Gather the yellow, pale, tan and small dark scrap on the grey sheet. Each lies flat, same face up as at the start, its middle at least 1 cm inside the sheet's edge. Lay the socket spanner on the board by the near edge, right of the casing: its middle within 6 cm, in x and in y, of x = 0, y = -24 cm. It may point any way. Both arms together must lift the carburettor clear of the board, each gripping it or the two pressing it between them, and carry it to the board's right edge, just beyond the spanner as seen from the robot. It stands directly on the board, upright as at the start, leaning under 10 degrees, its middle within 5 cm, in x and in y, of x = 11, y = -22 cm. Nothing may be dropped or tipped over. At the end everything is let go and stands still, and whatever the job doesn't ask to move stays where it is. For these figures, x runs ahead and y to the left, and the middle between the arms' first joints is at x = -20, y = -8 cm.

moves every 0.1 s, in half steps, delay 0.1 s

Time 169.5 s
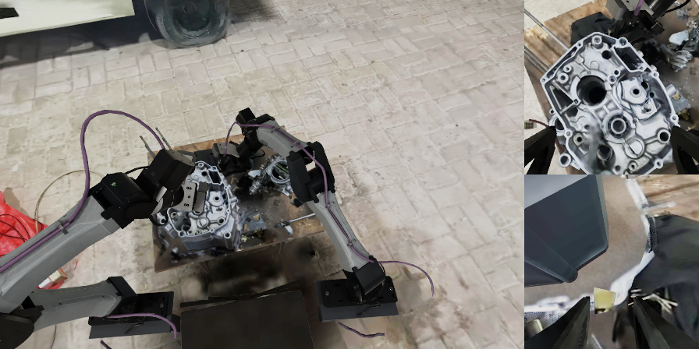C559 R466715382430565470464504593035 L454664339512583555598501479089

R489516493502496506500
R493520495
R495528491500496500500
R498530488
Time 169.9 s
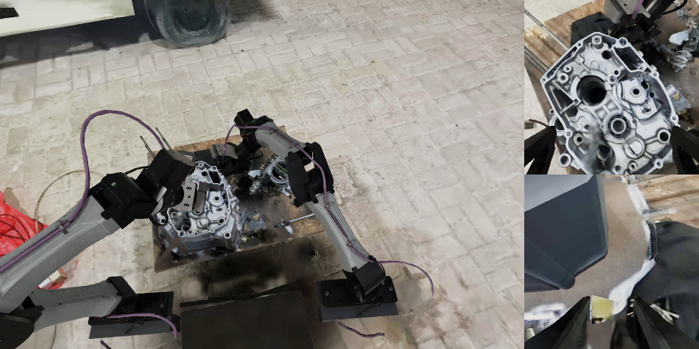C559 R464716382429564470463502593035 L454664339512583555598501479089

R498528488
R500520490
R498518488
R498518488
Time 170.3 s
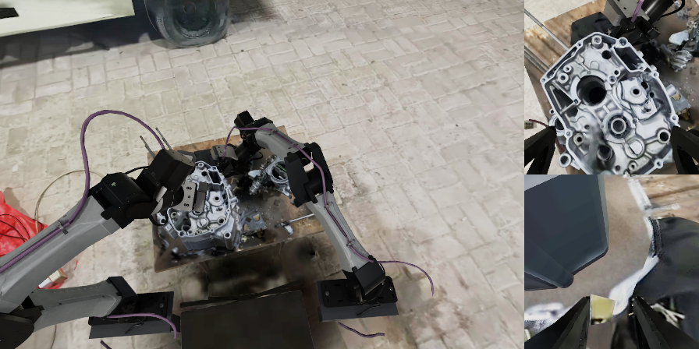C559 R464718382429563470462502593035 L454664339512583555598501479089

R500518490
R500518490
R500518490
R502516490
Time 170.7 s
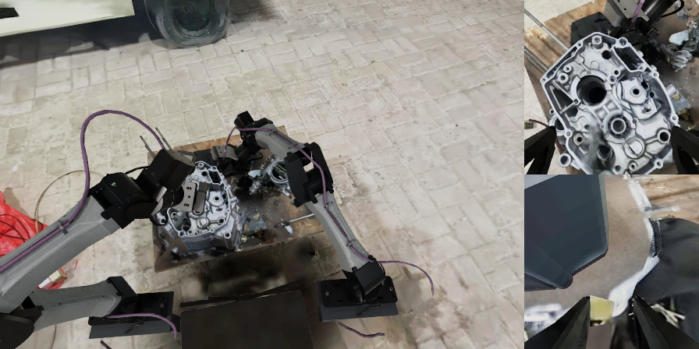C559 R464718382428562469462501592035 L454664339512583555598501479089

R502516490498500494500
R504514492496500493500
R505514493496500493500
R505514493498500491500
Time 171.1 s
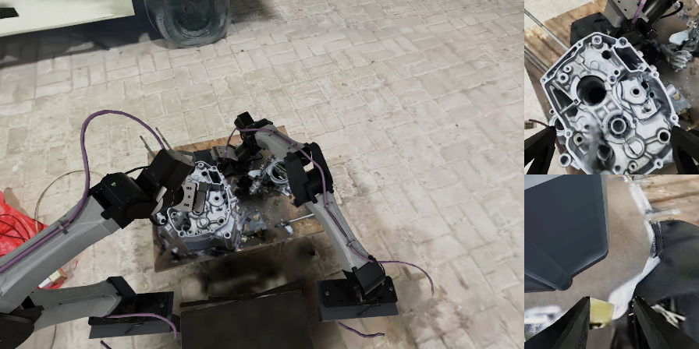C559 R463718382427561469461500592035 L454664339512583555598501479089

R505506491497500490500
R505498491495500491500
R506490492495500491500
R505482496498502494500
R504472502
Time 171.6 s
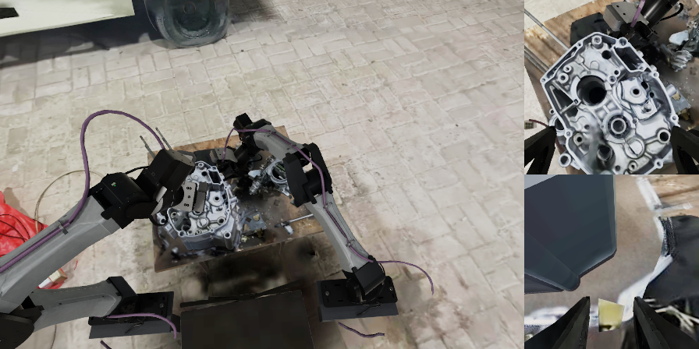C559 R464719379430564467460504592035 L454664339512583555598501479089

R504468505
R504468505
R504468505
R504468505
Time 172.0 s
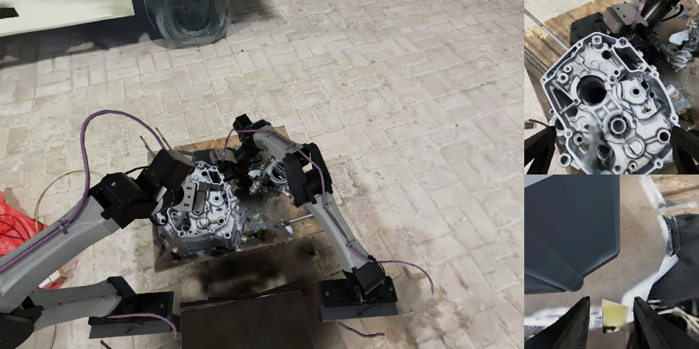C559 R464719379430564467460505592035 L454664339512583555598501479089

R504468507
R502468509
R500470510
R498470510
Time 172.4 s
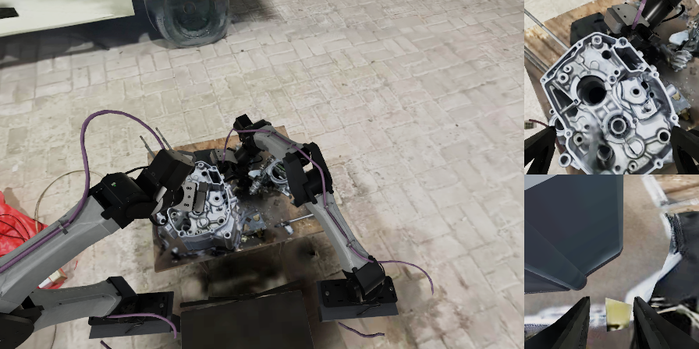C559 R465719378431565466461506592035 L454664339512583555598501479089

R498472510504500505500
R496478508502500506500
R498486507
R497490505
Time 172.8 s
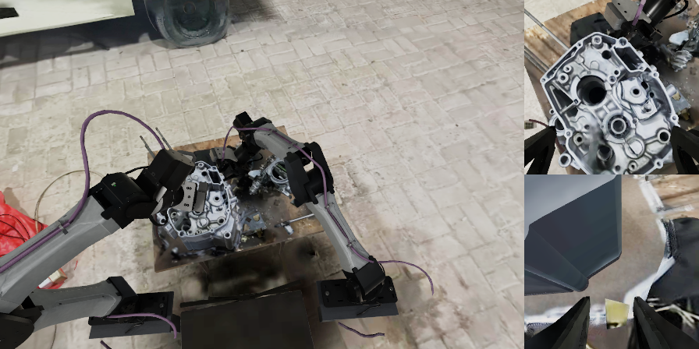C559 R465716379431565467461506592035 L454664339512583555598501479089

R495492504
R495492504
R496496501
hold
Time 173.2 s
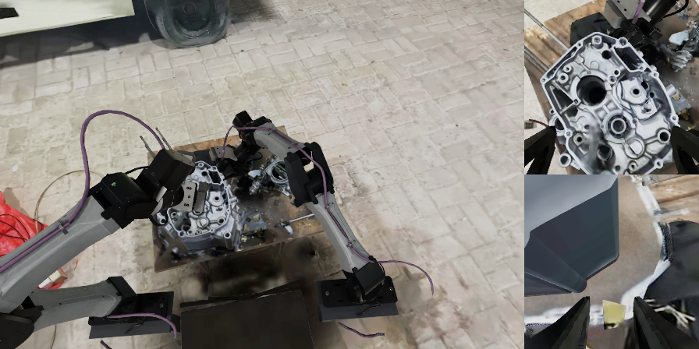C559 R464715379431564468461504592035 L454664339512583555598501479089

R499504496
R500504497
R502506499
R502506499
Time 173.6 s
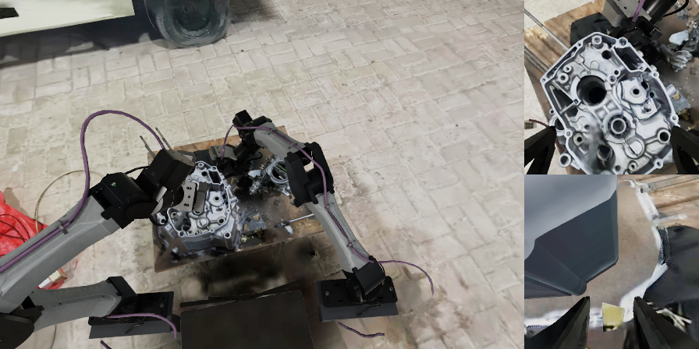C559 R464715379430563467461504592035 L454664339512583555598501479089

R502506499
R502506499
R502506499
R502506499
R502506499
R502506499
R500512500
R498518501502500499500
R497518503
R498524501
R501530502
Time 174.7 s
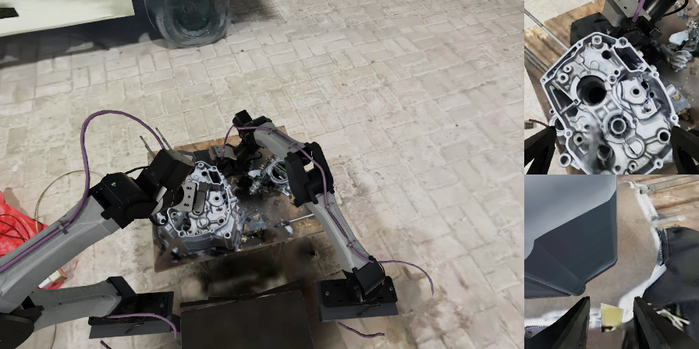C559 R464714379429563468461503592035 L454664339512583555598501479089

R503532500
R503534500
R503536497
R503536497497500497500
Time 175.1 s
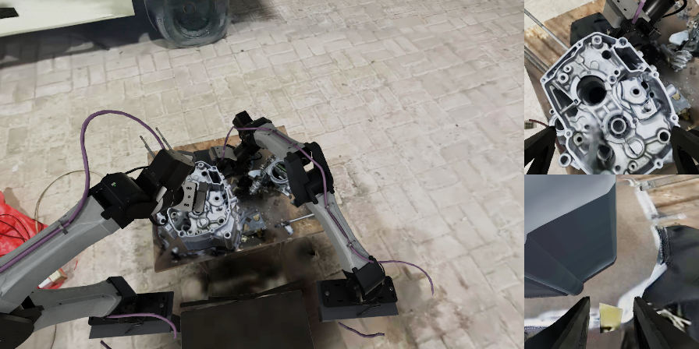C559 R463716379429563468461502592035 L454664339512583555598501479089

R503532497
R503526500
R503526500
R502526499
R500526500
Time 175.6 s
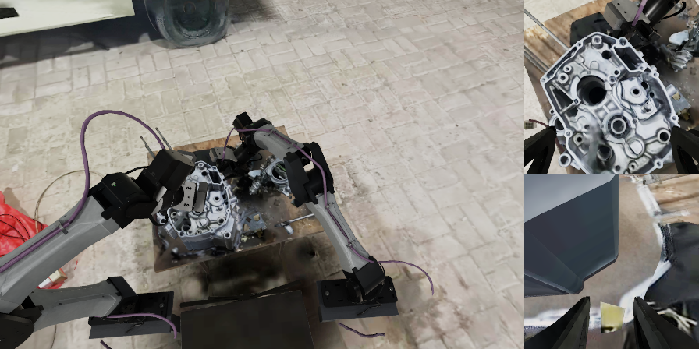C559 R464717379430563468461503592035 L454664339512583555598501479089

R500520500
R501510502
R503506503
R501506502
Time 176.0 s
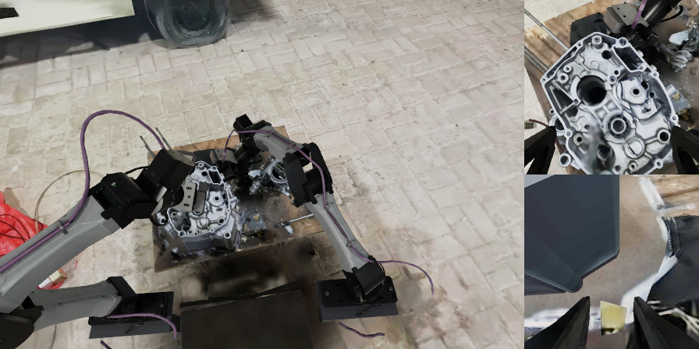C559 R464719379430563467460504592035 L454664339512583555598501479089

R501506502
R501504502
R501504502
R501504502
R503504500
R503504500
R503504500
R502504499
R503504500
R502504499
R503504500
R502504499
R503504500
R503504500
R503504500
R502504499
R502504499499500498495
R502504499499500498495
R502504499499500498495
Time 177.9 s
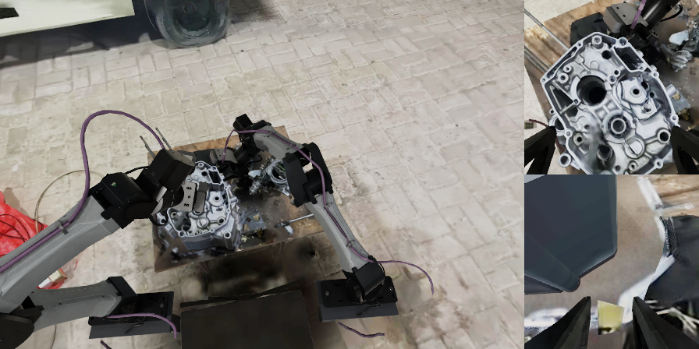C559 R464719380430563468461503592032 L454664339512583555598501479089

R502502496497500500495
R502504496497500500495
R502504493497500500495
R502502493496500498495
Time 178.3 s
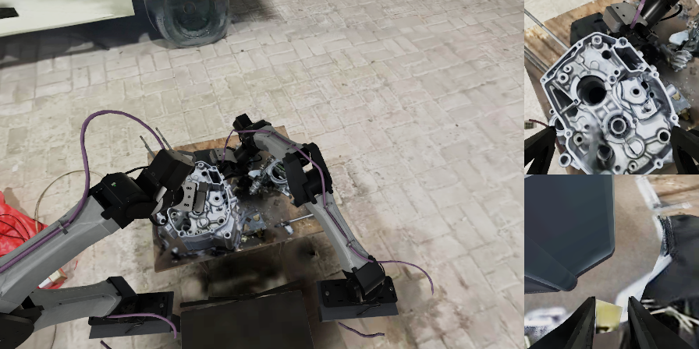C559 R463719380430564468461502592025 L454664339512583555598501479089

R502502493496500498495
R502502493496500498495
R503502495496500498495
R503502495496500498495
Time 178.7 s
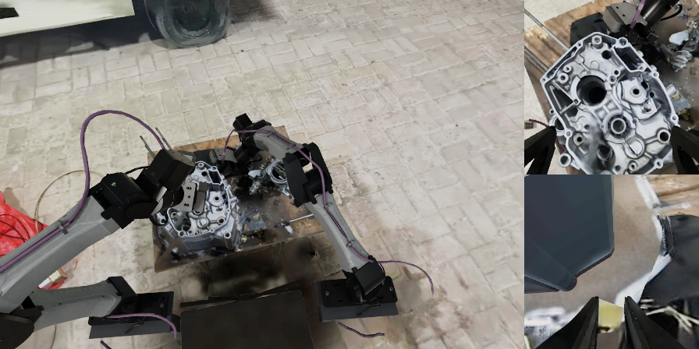C559 R464719380430564469461502592020 L454664339512583555598501479089

R503502495496500498495
R502502493497500500508
R502502496
R502502496
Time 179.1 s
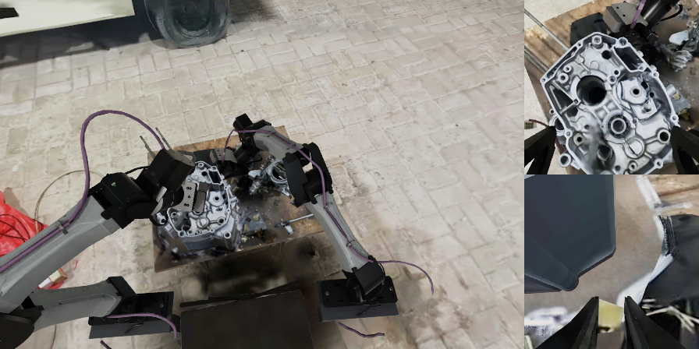C559 R464719380430563468461503592020 L454664339512583555598501479089

R502502499
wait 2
R503504500
hold
R504486499497500497500
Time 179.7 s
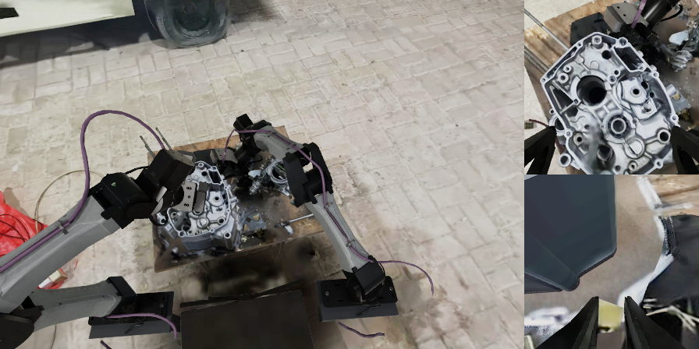C559 R464719380429563468461503592020 L454664339512583555598501479089

R506470498496502495500
R504452505496506493500
R498434517501510492500
R491412530506516495500
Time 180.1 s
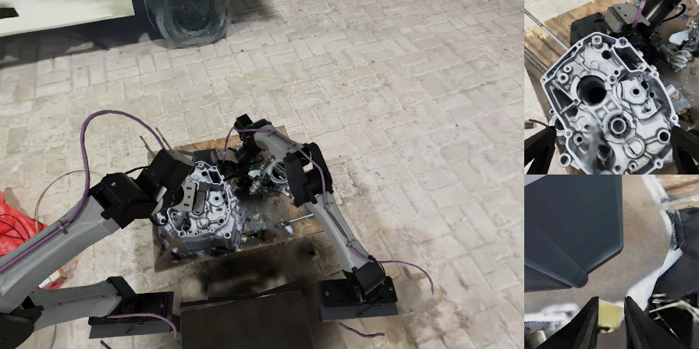C559 R466719378433565466462510592020 L454664339512583555598501479089

R485394541514520501500
R486394537516520507500
R488380536520520512500
R487368534524520517500
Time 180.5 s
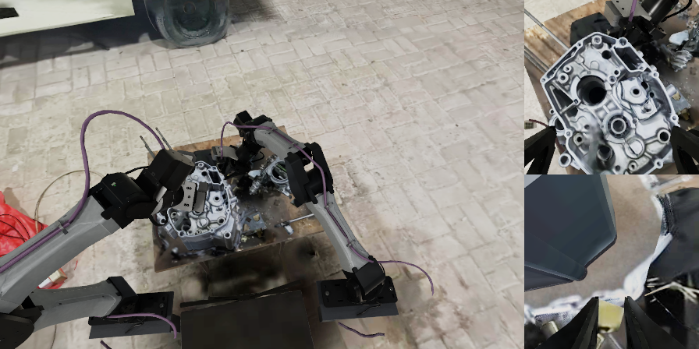C559 R468717379437571469472516595020 L454664339512583555598501479089

R484364537528520518500
R484372534528520518500
R487382531528522518500
R490388529527522517500
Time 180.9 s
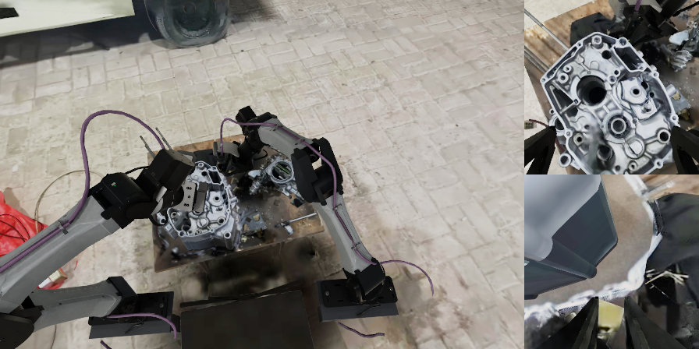C559 R471710378437574477483516597020 L454664339512583555598501479089

R490386529527524517500
R491380530529528520500
R494378528529530520500
R499374524531536519500
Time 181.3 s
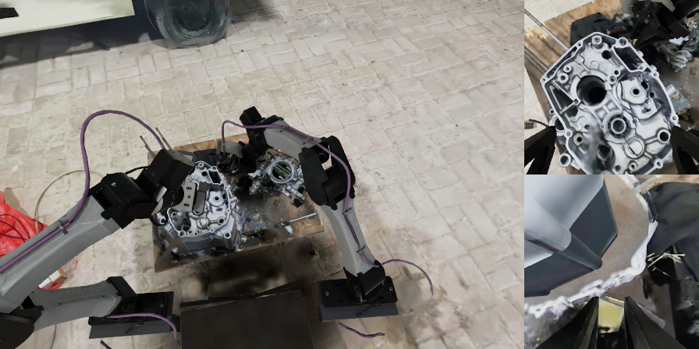C559 R475707377437577485495515599020 L454664339512583555598501479089

R499370524532540517500
R505372512532546517500
R503372503532550517500
R504378492530552517500
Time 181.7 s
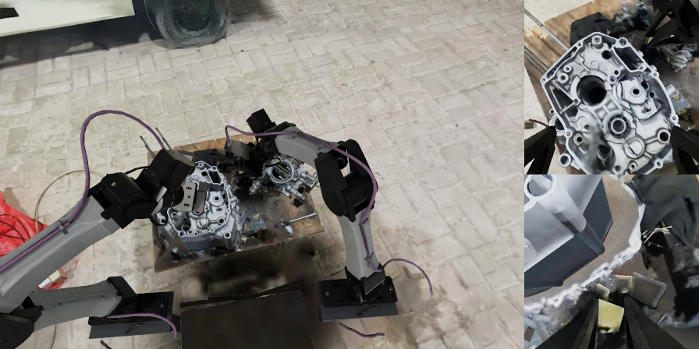C559 R481702373440580501516512598020 L454664339512583555598501479089

R502382490530552517500
R505392488531554519500
R506402485529556520500
R506412482529556523500
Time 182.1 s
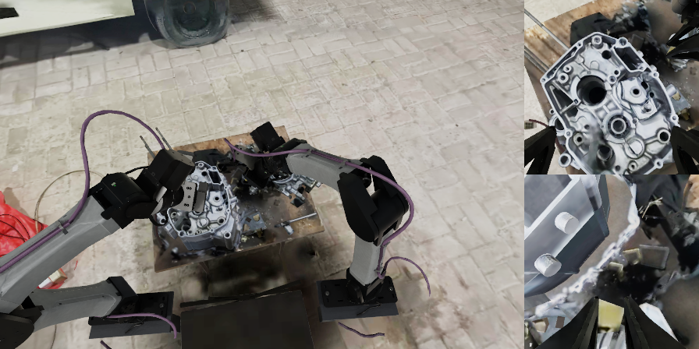C559 R488697363447583518540506591020 L454664339512583555598501479089

R506416485532556526500
R505428488531558529500
R507434489532558533500
R502446490532560536500
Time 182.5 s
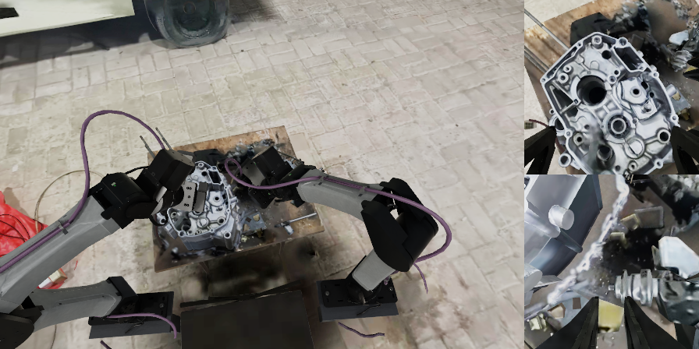C559 R495699353457584533562501578020 L454664339512583555598501479089

R500454490532562536500
R487462490530562537500
R480466491529560538500
R471452506529548538500
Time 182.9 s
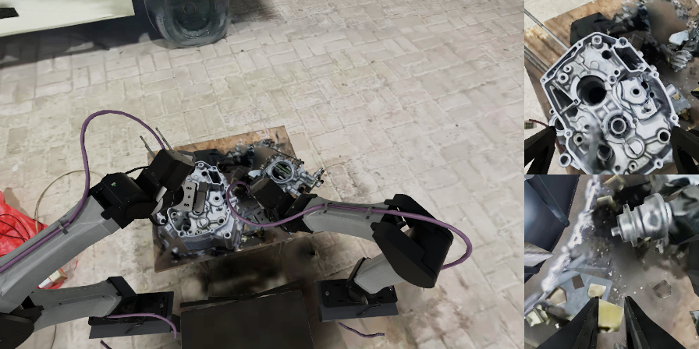C559 R500706343469582548580496560020 L454664339512583555598501479089

R464452509525540537500
R459456510524532535500
R459468500518524532500
R462474498514520527500
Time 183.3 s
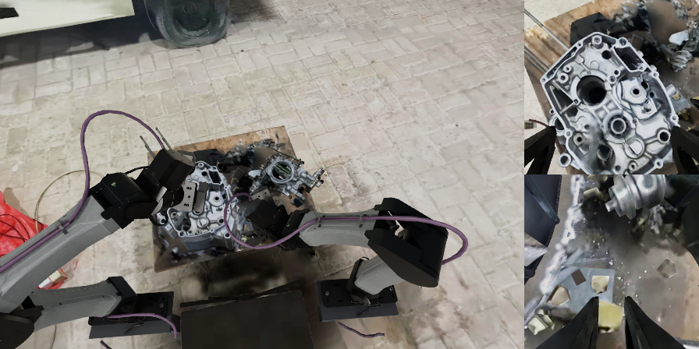C559 R501709339475578557589494546020 L454664339512583555598501479089

R460466505514516527500
R455462508514512527500
R455460508514508527500
R455462508513506525500
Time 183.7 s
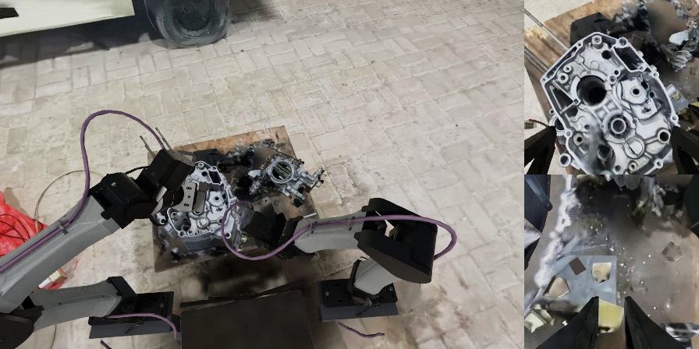C559 R501713336480578559591493540020 L454664339512583555598501479089

R454462507512506527500
R455464506510504525500
R454464504510504525500
R454462507512502524500
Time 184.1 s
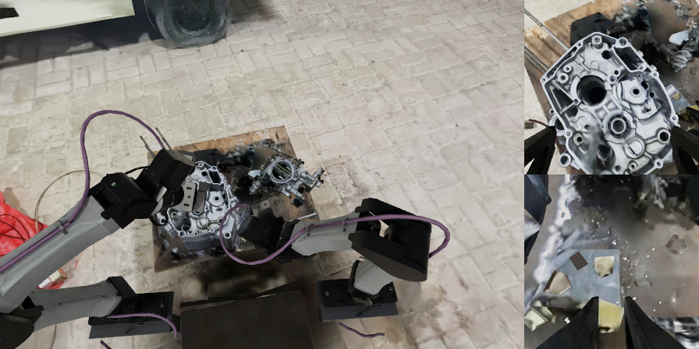C559 R501714334481578560592493539020 L454664339512583555598501479089

R456460510512502524500
R457456514510502525500
R456454516512502527500
R456454516512502527500
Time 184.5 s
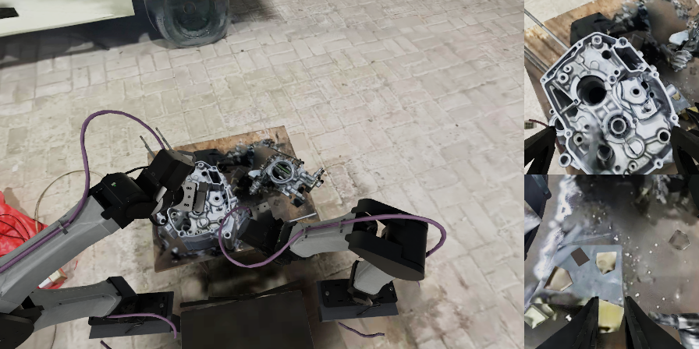C559 R501715333482578560592492538020 L454664339512583555598501479089

R456454516510500525500
R459458513509500524500
R465460511508500519500
R471466508507500518500
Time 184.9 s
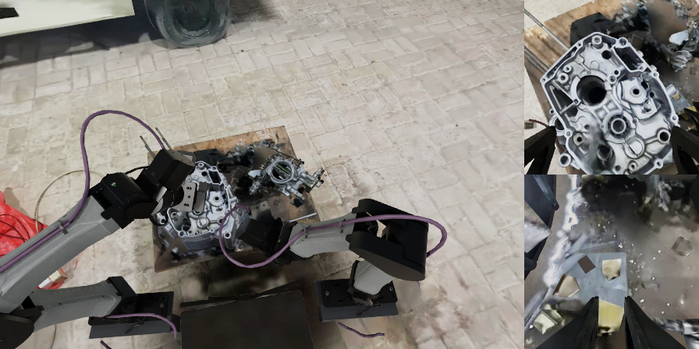C559 R498713334478576562593496537020 L454664339512583555598501479089

R479476507505500512500
R488488505502500506500
R496496501
hold
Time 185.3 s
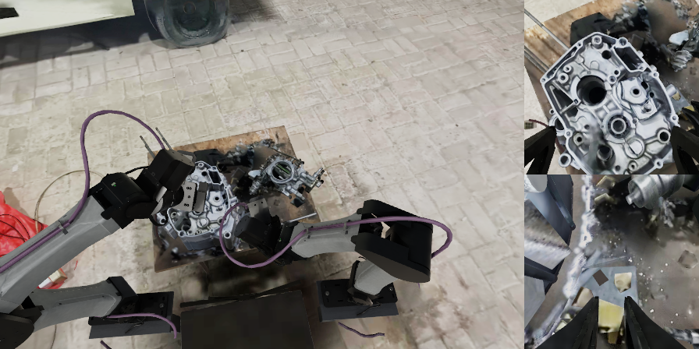C559 R495709335474572564593501537020 L454664339512583555598501479089

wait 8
R495508509501500502500
R484512518502498506500
R485522520
R490530516501498502500
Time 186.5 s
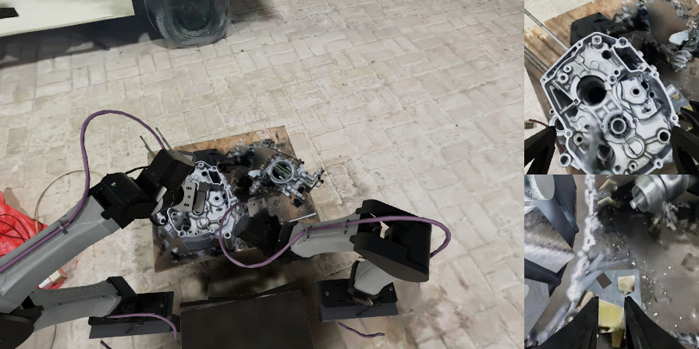C559 R494709336472571564593502538020 L454664339512583555598501479089

R497526513
R502528506
R505530503
R508536501496498495500
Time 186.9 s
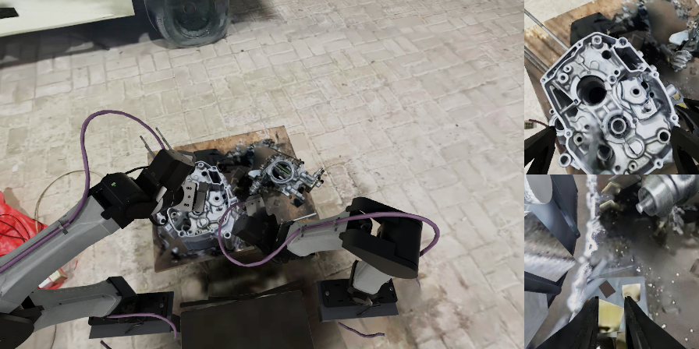C559 R492711338471570565593503537020 L454664339512583555598501479089

R513540500495498494500
R514538499495498494500
R516538497495498494500
R515534496495498494500
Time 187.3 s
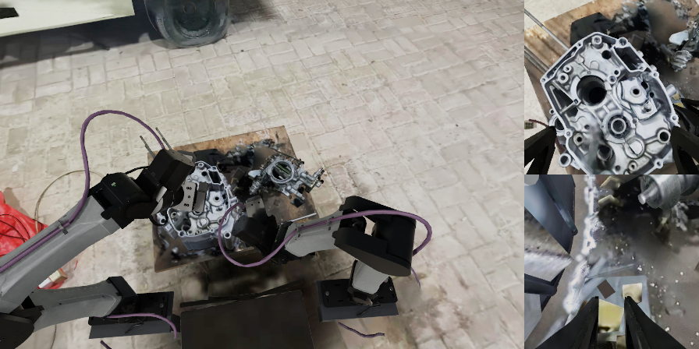C559 R492714338472570565593502537020 L454664339512583555598501479089

R513530497495498494500
R513526497496498495500
R512524498496498495500
R513524497496498495500
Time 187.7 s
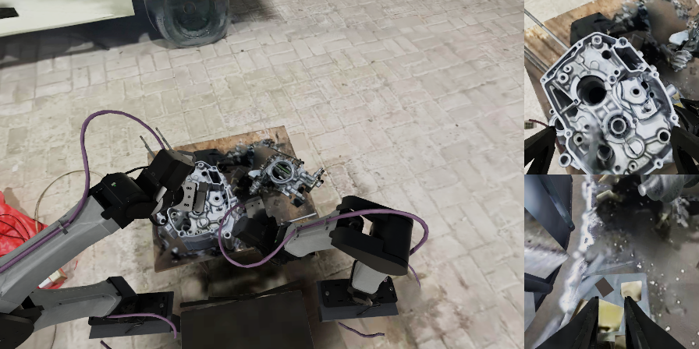C559 R493715338472571565593502537020 L454664339512583555598501479089

R513524497496498495500
R510520497496498495500
R504510499
hold
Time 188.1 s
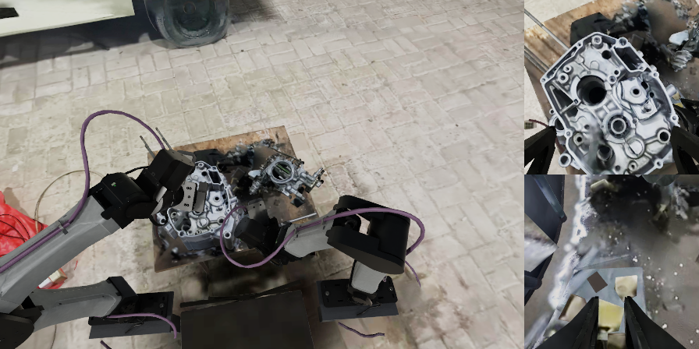C559 R494717337474572564593500537020 L454664339512583555598501479089

hold
hold
hold
hold
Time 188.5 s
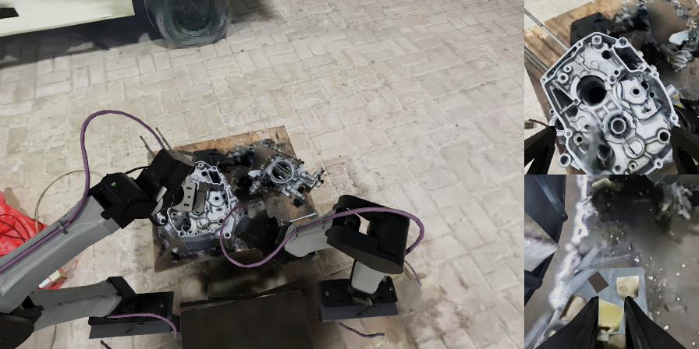C559 R494718337473572564592501538020 L454664339512583555598501479089

R502500499500500500514
R503500500500500500507
hold
hold
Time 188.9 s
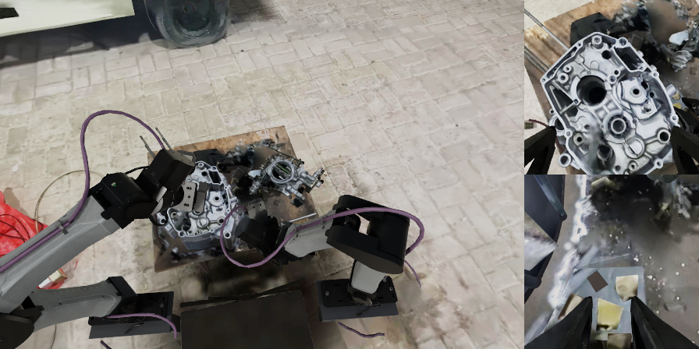C559 R494718337473572564592500538029 L454664339512583555598501479089

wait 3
R505484496499500498500
R511468494498500494500
R519438485499504496500
R522412477499508498500
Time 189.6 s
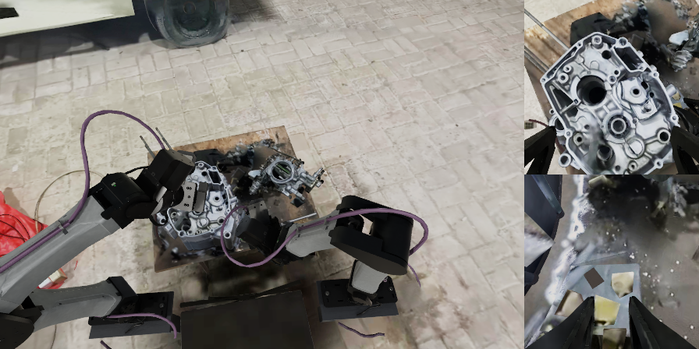C559 R496716337475573563592499538028 L454664339512583555598501479089

R511418463501508502500
R508440452502506499500
R509468451501506494500
R512478461501508494500
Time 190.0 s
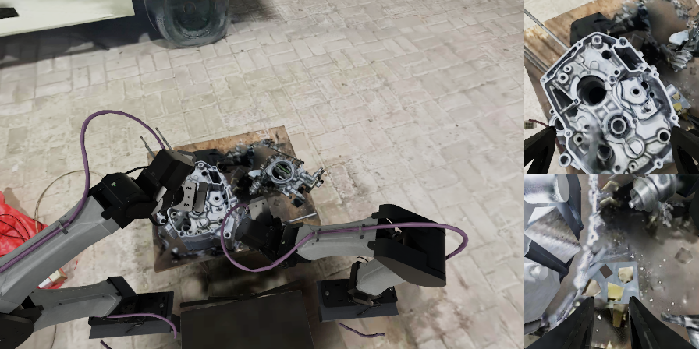C559 R496705330473573562592501539028 L454664339512583555598501479089

R507474476504510499500
R500470484504508502500
R497470487505506503500
R495470488505504503500
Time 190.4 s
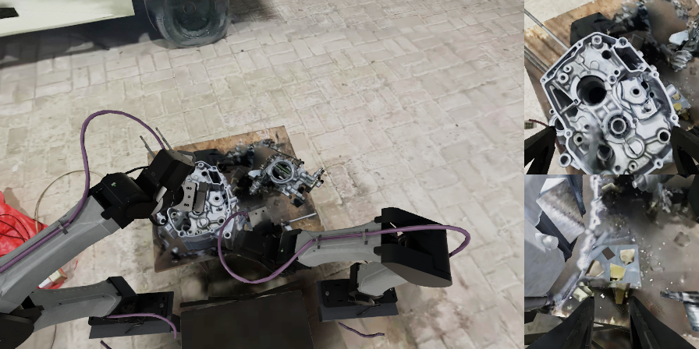C559 R497705326475574562593500538028 L454664339512583555598501479089

R493470488505502503500
R491470489505502503500
R490468488505502503500
R492470491505502503500
